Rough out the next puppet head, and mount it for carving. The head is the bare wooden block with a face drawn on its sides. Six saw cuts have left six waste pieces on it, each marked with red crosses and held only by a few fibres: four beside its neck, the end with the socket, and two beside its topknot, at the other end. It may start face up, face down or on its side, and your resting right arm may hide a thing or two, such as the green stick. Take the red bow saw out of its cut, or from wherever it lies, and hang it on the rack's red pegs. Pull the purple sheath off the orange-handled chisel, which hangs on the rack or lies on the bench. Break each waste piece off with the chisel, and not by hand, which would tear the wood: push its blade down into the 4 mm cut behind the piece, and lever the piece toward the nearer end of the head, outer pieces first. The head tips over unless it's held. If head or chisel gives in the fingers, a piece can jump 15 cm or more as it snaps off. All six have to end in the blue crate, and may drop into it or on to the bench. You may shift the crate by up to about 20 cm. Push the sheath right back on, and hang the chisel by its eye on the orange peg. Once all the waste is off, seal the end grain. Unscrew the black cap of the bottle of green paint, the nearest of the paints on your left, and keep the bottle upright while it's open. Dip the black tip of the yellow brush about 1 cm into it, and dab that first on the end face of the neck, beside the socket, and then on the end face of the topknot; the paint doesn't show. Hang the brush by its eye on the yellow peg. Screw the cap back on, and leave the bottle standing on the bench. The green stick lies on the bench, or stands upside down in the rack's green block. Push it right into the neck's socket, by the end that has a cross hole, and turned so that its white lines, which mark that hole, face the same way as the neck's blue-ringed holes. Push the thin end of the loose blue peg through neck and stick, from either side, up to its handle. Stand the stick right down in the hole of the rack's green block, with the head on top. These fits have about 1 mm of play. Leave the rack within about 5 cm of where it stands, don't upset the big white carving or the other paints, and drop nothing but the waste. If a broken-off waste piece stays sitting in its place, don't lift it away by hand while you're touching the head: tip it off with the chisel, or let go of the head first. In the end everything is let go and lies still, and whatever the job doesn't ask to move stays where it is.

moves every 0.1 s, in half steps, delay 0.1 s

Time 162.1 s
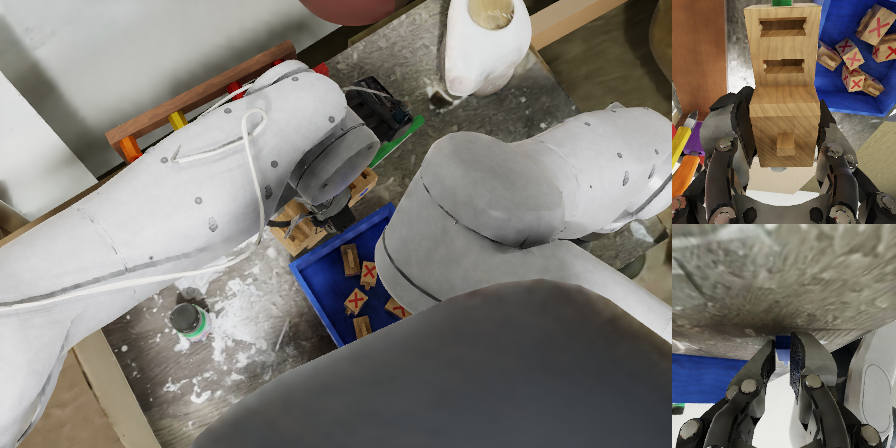C578 R555755289474592470578502438011e524642281 L498727305501600499568499427045e443633255

R499500497500502500490
R506474500498506499490
R512448502496510501490 L500502500
R529452514490522499490
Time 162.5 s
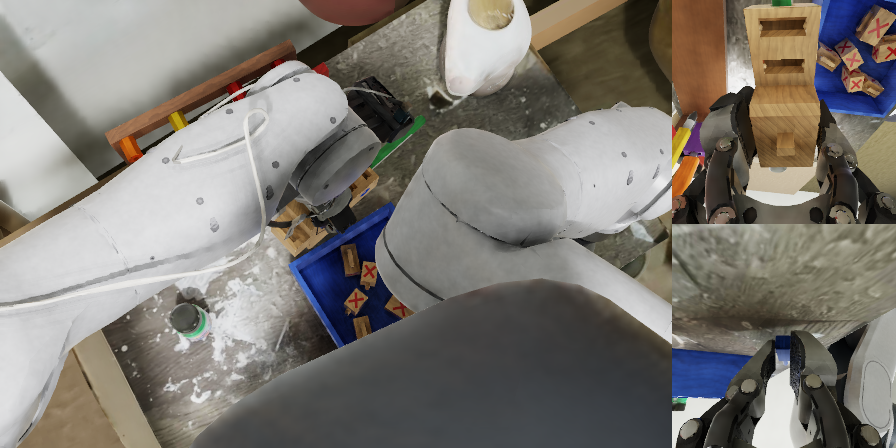C578 R556752289473591469577501436011e525641282 L498727305501600499568499427045e443633255

R545468524486532497490
R548480527485536499490
R547486524485536499490
R534488518484536499490
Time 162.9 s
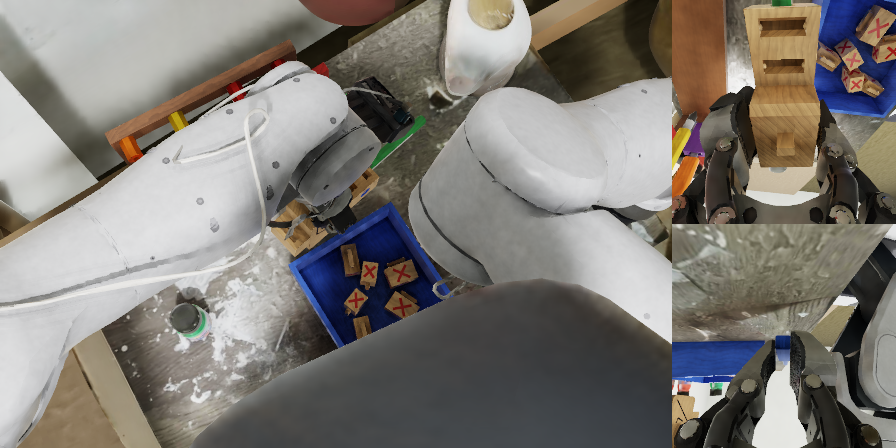C578 R564746293467588466562493422011e531640288 L498727305501600499568499426045e443633255

R521488513484536499490
R503486510485536499490 Le501488503
R494484506485536499490 Le501486503
R477482505485536501490 L497498503
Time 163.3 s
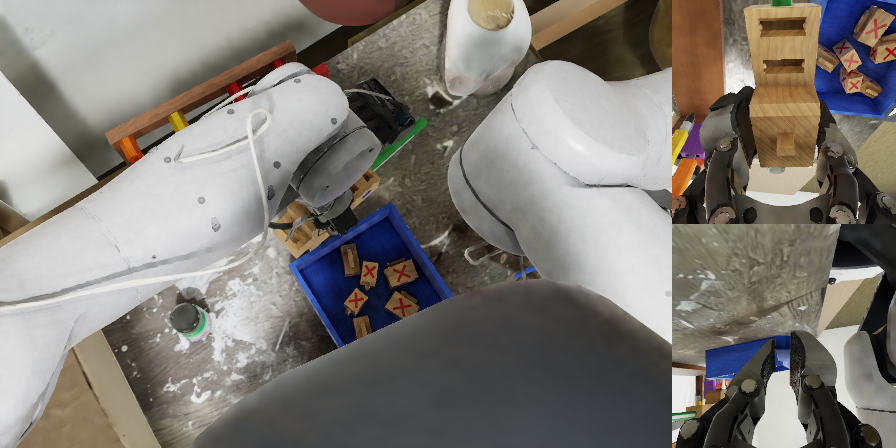C578 R567743295460585465539482410011e538640293 L498727304501600499568498426045e443632255

R471482505485536501490
R461482502485534501490e518458517
R458482500485534501490e523446518
R447478501484538503490
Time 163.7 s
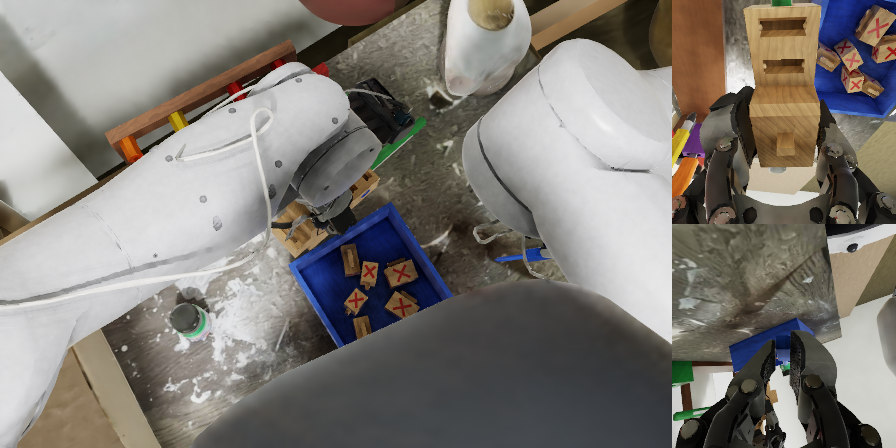C578 R562740295452581467516471406011e540635295 L498727304501600499568499426045e444631256

R445478500485538501490
R446480496485534501490e513448506
R444480496485534501490e522442510
R441476501484538503490
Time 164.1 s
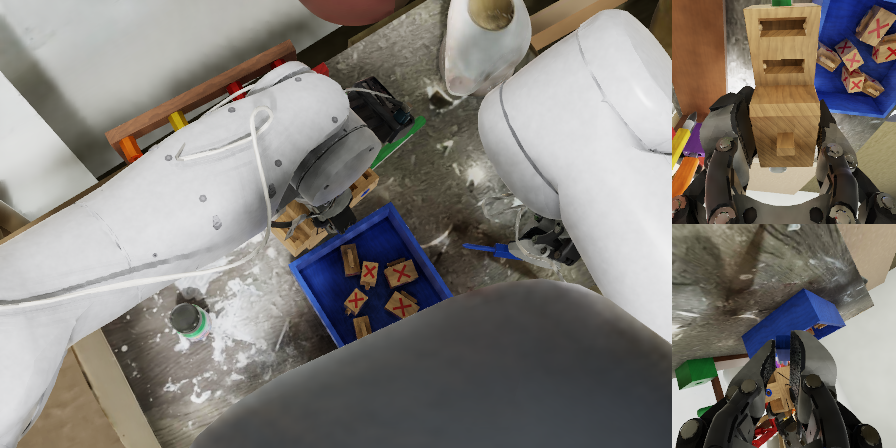C578 R552737295444578471491460409011e542627297 L498727305501600499568499426045e444631256

R442476497485536501490
R445480494485532501490e509456499
R444480491483532501490e515452501
R441474499484536503490
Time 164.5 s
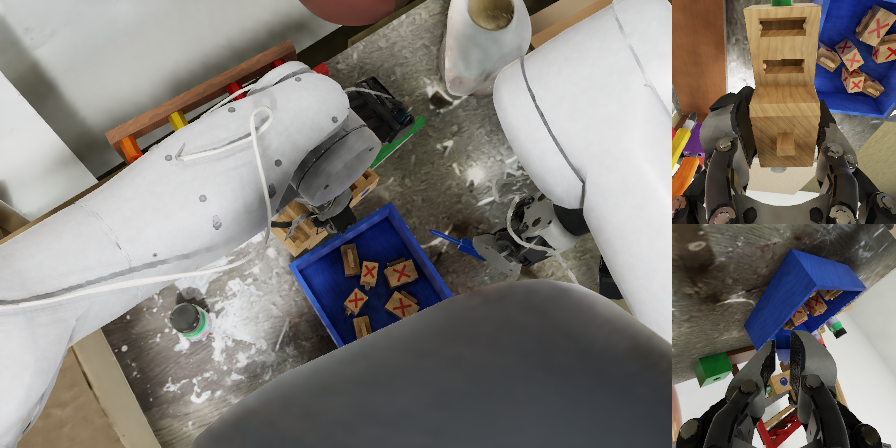C578 R541734294438575478468450419011e542619296 L498727305501600499568499426045e444631256

R442476495485534501490
R448480493484532499490e496466488
R455484491485526499490e508464494
R461482497490522503490
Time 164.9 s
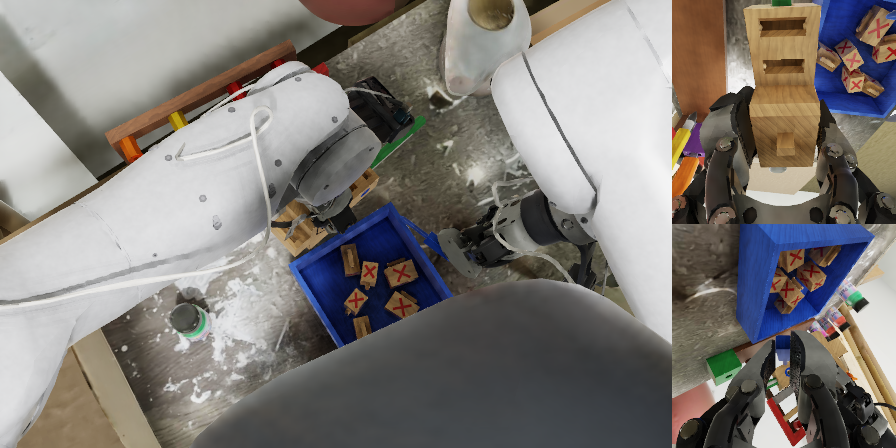C578 R531731294434574485450442436011e541613294 L498727305501600499568499426045e444631256

R470488502493514502490
R475492504496508501490e520480505 Le502490501
R478494507497504501490e534476512 Le502490501
R478490514499506504490
